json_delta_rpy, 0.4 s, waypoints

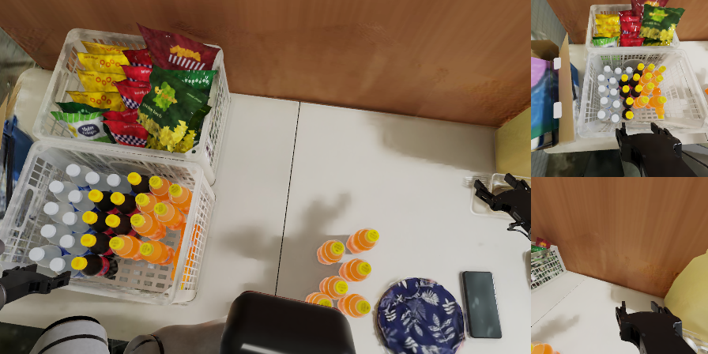R 430 -427 265, 77 29 -57, 37 -93 3, 64. L 82 438 294, 29 0 -96, -1 -100 0, 64. Camera 127 21 1008, 30 5 -95, 18 -98 0

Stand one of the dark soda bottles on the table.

{"left": {"position": {"x": -4.8, "y": 0.8, "z": -10.3}, "rotation": {"roll": 0.0, "pitch": 0.9, "yaw": 0.6}}}
